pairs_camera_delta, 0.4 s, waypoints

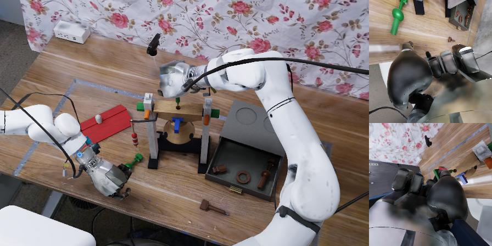R -22 -97 1156, 6 3 100, 99 12 -7, 6, tips 5 -163 233, 5 -177 235, 9 -149 145, 31 -152 138, 49 -153 126. L -201 191 1330, 32 11 94, 72 61 -32, 46, tips -37 144 228, -35 201 226, -17 159 128, 3 162 122, 21 171 111. Camera 1311, 0 -56 -83

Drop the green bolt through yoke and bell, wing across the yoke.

R: position x=+2 y=+3 z=+3 rotation rx=-0.1 ry=+0.3 rz=+0.1 grip=-6 thumb thumb_x=+0 thumb_y=+0 thumb_z=+0 middle middle_x=+0 middle_y=+0 middle_z=+0 | L: position x=-29 y=-25 z=+74 rotation rx=-12.1 ry=-20.8 rz=+6.5 grip=+3 thumb thumb_x=+0 thumb_y=+1 thumb_z=+0 index index_x=+0 index_y=-1 index_z=+0 little little_x=+0 little_y=+0 little_z=+0
